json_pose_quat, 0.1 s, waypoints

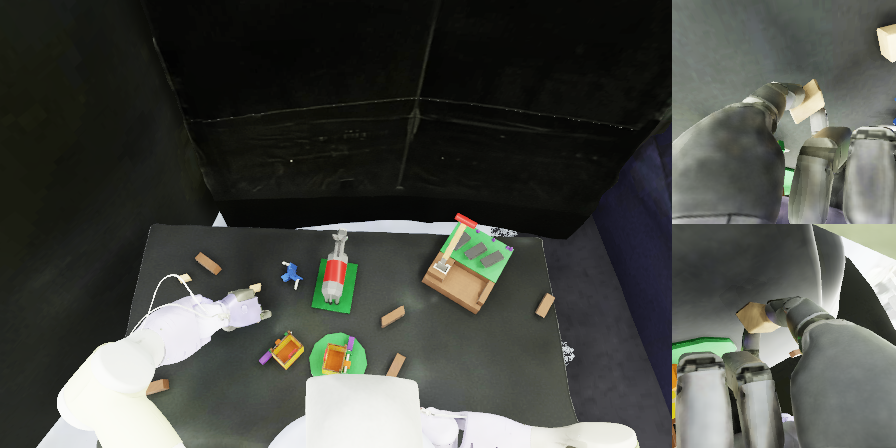R 200 -40 29, -14 49 -86, -94 -34 -4, 15, tips -37 -92 191, -36 -114 192, -18 -81 94, 4 -77 91, 19 -89 78. L 464 241 47, 27 3 -96, 47 -88 10, 14, tips -39 90 191, -39 113 192, -19 77 97, 5 76 97, 19 85 80. Camera 75 38 1285, 47 -2 -88, -2 -100 1
{"right": {"position": [0.200, -0.040, 0.029], "rotation": [0.168, -0.793, 0.548, 0.206], "gripper": 0.015, "thumb": [-0.037, -0.092, 0.191], "index": [-0.036, -0.114, 0.192], "middle": [-0.018, -0.081, 0.094], "ring": [0.004, -0.077, 0.091], "little": [0.019, -0.089, 0.078]}, "left": {"position": [0.464, 0.241, 0.047], "rotation": [0.018, 0.960, 0.246, 0.136], "gripper": 0.014, "thumb": [-0.039, 0.090, 0.191], "index": [-0.039, 0.113, 0.192], "middle": [-0.019, 0.077, 0.097], "ring": [0.005, 0.076, 0.097], "little": [0.019, 0.085, 0.080]}}

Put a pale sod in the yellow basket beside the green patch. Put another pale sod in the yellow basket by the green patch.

{"right": {"position": [0.202, -0.041, 0.035], "rotation": [0.168, -0.796, 0.544, 0.207], "gripper": 0.000}, "left": {"position": [0.465, 0.241, 0.060], "rotation": [0.016, 0.958, 0.250, 0.137], "gripper": 0.000}}
